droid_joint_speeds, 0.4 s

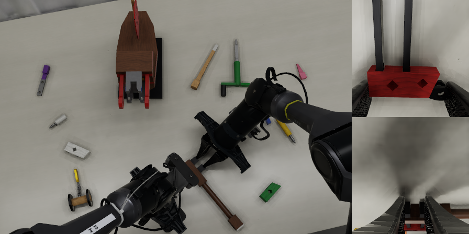R joints 17 124 -66 46 59 44, 274 -78 17, -32 55 -77, -86 -51 0, 19. L joints -54 110 -57 -2 42 6, 185 39 20, 0 -1 -100, -85 -52 1, 75. Camera 76 18 904, 33 -4 -94, -13 -99 0

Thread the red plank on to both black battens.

[0.00, 0.00, 0.00, 0.00, 0.00, 0.00, 0.82, -0.01, 0.07, -0.12, 0.02, 0.06, -0.01, 0.37]
